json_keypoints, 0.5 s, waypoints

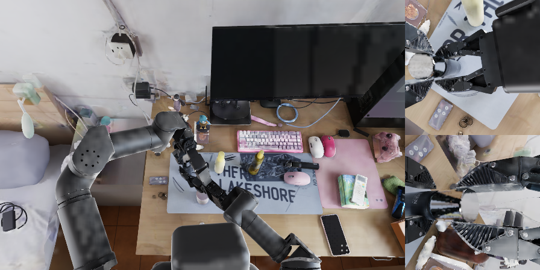R 481 77 98, 69 60 -42, 66 -75 0, 39. L 479 75 173, 0 0 -100, -52 85 0, 39. Camera 38 7 1233, 46 0 -89, 1 -100 0
{"right": {"points": [399.2, 5.6, 148.0, 461.8, 99.7, 98.0, 501.0, 55.0, 98.2]}, "left": {"points": [479.6, 75.1, 292.9, 463.8, 99.8, 173.0, 494.6, 49.9, 172.9]}}

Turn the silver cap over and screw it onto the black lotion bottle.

{"right": {"points": [398.5, 6.7, 148.1, 463.3, 98.4, 98.0, 498.2, 58.6, 98.3]}, "left": {"points": [479.8, 74.1, 291.7, 483.0, 96.4, 171.8, 475.7, 53.5, 171.6]}}
